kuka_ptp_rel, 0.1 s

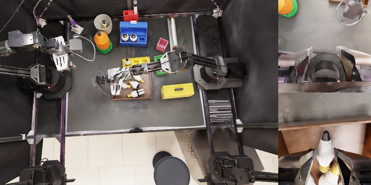R joints 5 52 -42 -1 84 11, -47 76 31, -1 -7 -100, 100 -9 0, 32. L joints 7 -39 32 2 87 -5, 33 282 253, 3 -15 -99, -99 -15 0, 47. Camera -287 -21 1020, 19 -1 -98, -6 -100 0

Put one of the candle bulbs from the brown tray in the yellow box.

R: PTP_REL {A1 0.04, A2 -0.57, A3 -1.63, A4 -0.05, A5 1.52, A6 0.02}
R: GRIP(0.0)
L: GRIP(46.3)
